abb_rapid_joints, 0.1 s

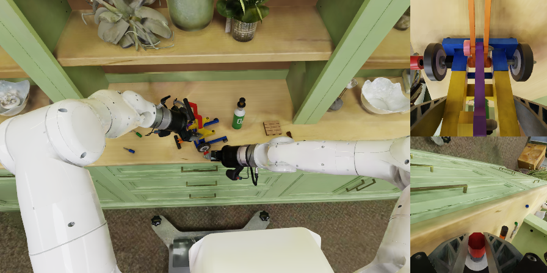R joints 2 -47 -43 -101 -40 -4 -5, 450 26 31, 30 73 -61, -22 68 70, 20. L joints -25 -75 83 -75 64 22 41, 544 60 89, 21 -68 -71, 95 30 0, 71. Camera 85 53 809, 50 -2 -87, -5 -100 0
T_ROB_R: MoveAbsJ [1.5,-47.2,-42.6,-100.7,-39.5,-3.6,-5.4], vmax, fine, tool0;
T_ROB_R: g_MoveTo 19.5;
T_ROB_L: MoveAbsJ [-24.7,-75.5,82.7,-74.5,64.2,21.8,41.0], vmax, fine, tool0;
T_ROB_L: g_MoveTo 70.9;

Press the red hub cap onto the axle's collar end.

T_ROB_R: MoveAbsJ [1.3,-47.9,-42.3,-99.5,-39.0,-4.1,-5.6], vmax, fine, tool0;
T_ROB_R: g_MoveTo 0.0;
T_ROB_L: g_MoveTo 29.8;
